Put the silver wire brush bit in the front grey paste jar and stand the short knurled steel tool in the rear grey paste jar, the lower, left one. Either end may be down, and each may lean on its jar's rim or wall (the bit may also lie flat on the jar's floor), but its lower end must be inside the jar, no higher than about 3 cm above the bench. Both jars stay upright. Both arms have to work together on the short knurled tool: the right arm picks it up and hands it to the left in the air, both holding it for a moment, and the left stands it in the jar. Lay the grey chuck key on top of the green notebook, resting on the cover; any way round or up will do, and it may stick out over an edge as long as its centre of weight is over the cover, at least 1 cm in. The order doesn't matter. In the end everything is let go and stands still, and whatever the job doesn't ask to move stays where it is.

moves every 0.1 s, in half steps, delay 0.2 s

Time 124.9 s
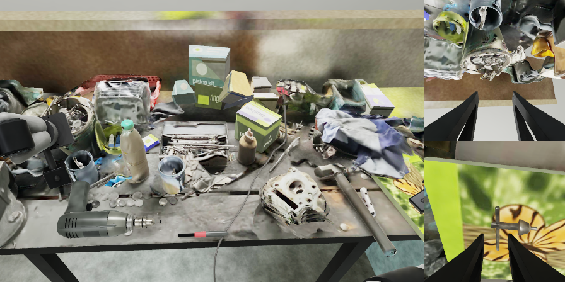C546 R655680361509600503463500593027e604603298 L410623371468568565410500456039e403612260

R504498495
R503498497
R503498497
R504500495
R504498495
R504498495
R503498497
R503500497
R504498495
R504498495
R504498495
R504500495
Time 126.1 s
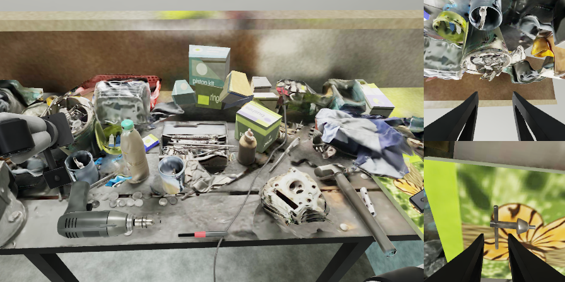C546 R655680361509600504463500593027e604603298 L410623371468568565410500456039e403612260

R504500495
R504498495
R501498496
R501498496
R501500496
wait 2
R501480498
R502460494
R504430489
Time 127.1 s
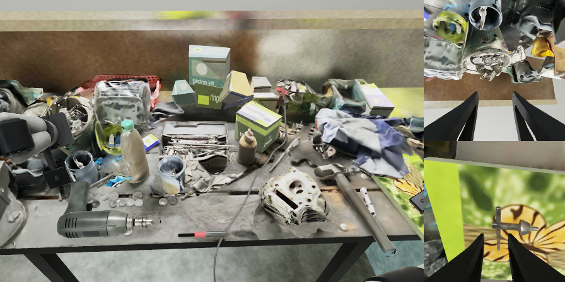C546 R655680361509600503463500593027e603602298 L410623371468568565410500456039e403612260

R508412480
R510406474
R509410471
R507432477
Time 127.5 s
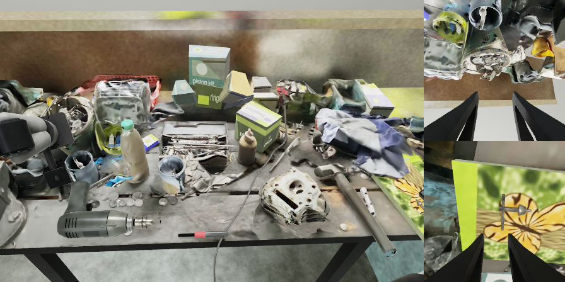C546 R655668358508600503462500593027e602595297 L410623371468568565410500456039e403612260

R501450486
R498476493
R501492496
hold
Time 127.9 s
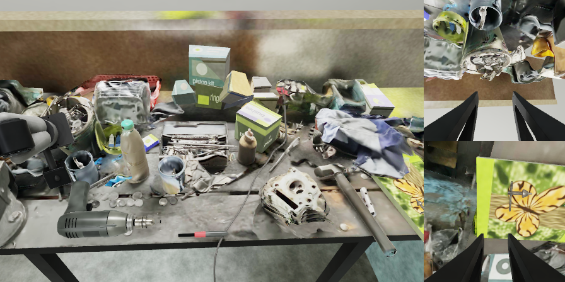C546 R656656353509600504463499593027e599588294 L410623371468568565410500456039e403612260

R500504496
R500506496
R499504497
hold
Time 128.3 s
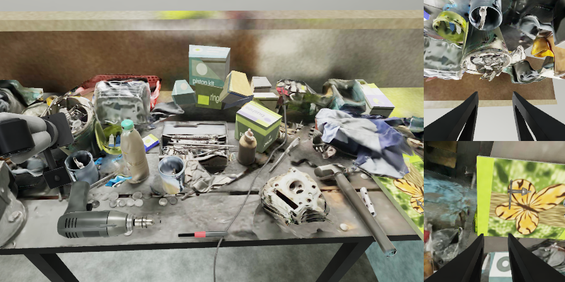C546 R657655353509600505464499593027e599588294 L410623371468568565410500456039e403612260

R499502497
R499502497
hold
R499502497
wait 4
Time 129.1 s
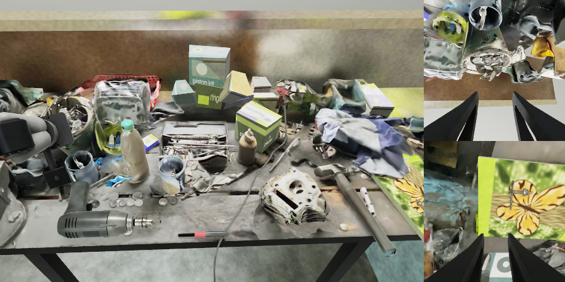C546 R656655353509600504463499593027e599588294 L410623371468568565410500456039e403612260

hold
hold
hold
hold
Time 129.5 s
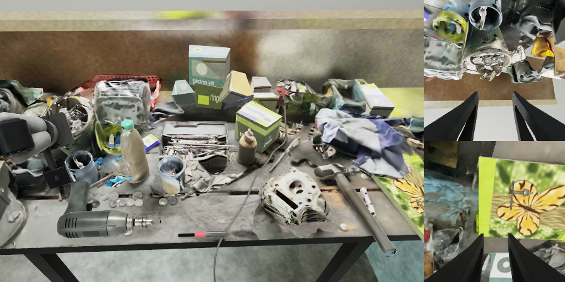C546 R656655353509600504463500593027e599588294 L410623371468568565410500456039e403612260

hold
hold
hold
hold
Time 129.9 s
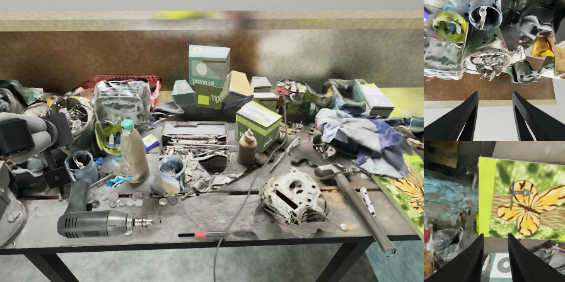C546 R656655353509600504463500593027e599588294 L410623371468568565410500456039e403612260

hold
hold
hold
hold
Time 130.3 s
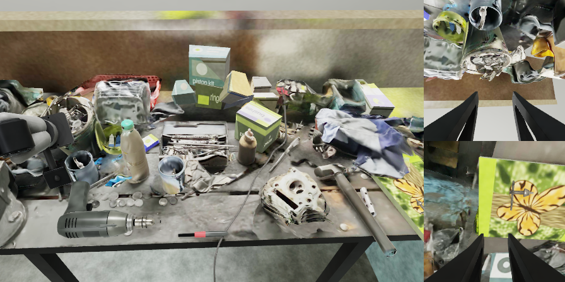C546 R656655353509600504463500593027e599588294 L410623371468568565410500456039e403612260

done
